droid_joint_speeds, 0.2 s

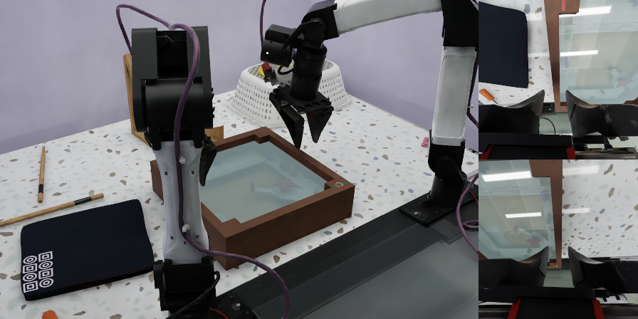R joints 40 93 75 -63 7 42, 231 -114 116, 20 0 -98, -5 -100 -1, 43. L joints -31 89 70 -62 -5 -27, 235 167 110, 16 -1 -99, -5 -100 0, 47. Camera -515 570 654, 71 -49 -51, -57 -82 0

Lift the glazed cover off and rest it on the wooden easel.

[0.00, 0.00, 0.00, 0.00, 0.00, 0.00, 0.49, -0.02, 0.03, 0.02, -0.02, -0.02, -0.02, 0.45]
